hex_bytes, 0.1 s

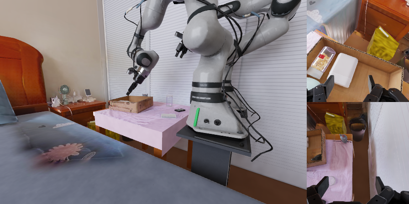R 210 -162 1117, -38 88 29, 59 -1 81, 89. L -188 122 967, -59 79 16, 9 -14 99, 68. Camera 234, 0 19 98, 100 0 0

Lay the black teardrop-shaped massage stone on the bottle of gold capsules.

8008008008008008000007D18167CF8427646F03C0
